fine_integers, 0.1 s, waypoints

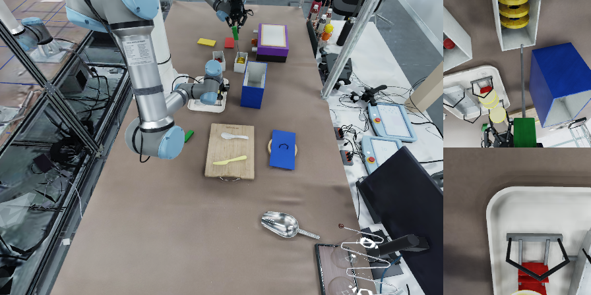R 333 -97 79, 3 48 -88, -100 3 -2, 58. L 416 236 263, 3 -81 -59, 96 -14 24, 26. Camera 419 -1121 994, -3 57 -82, 100 7 1
33348,-9715,7853,-19028,19620,4678,5817,41581,23629,26318,18158,13862,-6712,2559

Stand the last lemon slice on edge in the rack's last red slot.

32374,-9541,7154,-18959,19541,5058,1750,41596,23643,26319,18173,13815,-6754,3
